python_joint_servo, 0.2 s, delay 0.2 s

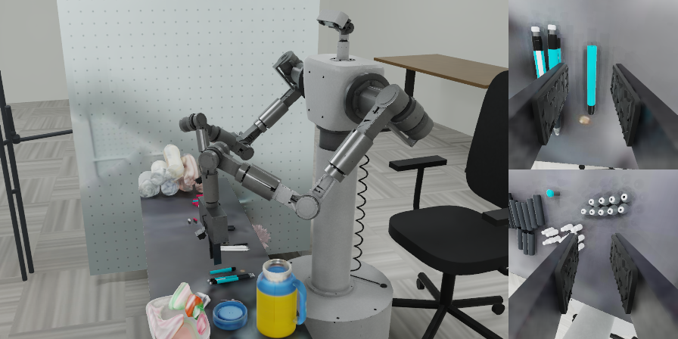R joints 139 -88 -105 -78 41 115 32, 459 -123 59, -2 40 -92, -3 -92 -40, 24. L joints -131 -91 125 -80 -25 115 -39, 566 295 59, -4 1 -100, -1 -100 -1, 31. Camera 943 1677 866, -32 -88 -34, -94 34 0
right.servo_j([2.422, -1.530, -1.835, -1.363, 0.719, 2.015, 0.561])
right.gripper.move(0.024)
left.servo_j([-2.278, -1.583, 2.182, -1.398, -0.432, 2.012, -0.673])
left.gripper.move(0.031)

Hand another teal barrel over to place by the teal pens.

right.servo_j([2.443, -1.411, -1.988, -1.510, 0.528, 2.238, 0.656])
right.gripper.move(0.023)
left.servo_j([-2.274, -1.582, 2.182, -1.396, -0.432, 2.008, -0.672])
left.gripper.move(0.032)
